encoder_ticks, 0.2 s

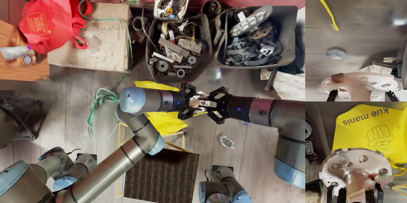R joints 91 -86 91 -97 -55 -88, 518 -170 339, -1 58 -81, -100 0 1, 23. L joints 41 -60 80 -158 -123 27, 519 -156 319, -1 -82 -58, 100 -1 0, 55. Camera 560 18 864, -10 3 -99, 8 -100 -3
3088,1073,3086,945,1425,1051,23,2510,1369,2959,251,649,2355,55

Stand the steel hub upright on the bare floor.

3088,1073,3086,945,1425,1051,0,2518,1351,2971,262,642,2361,55
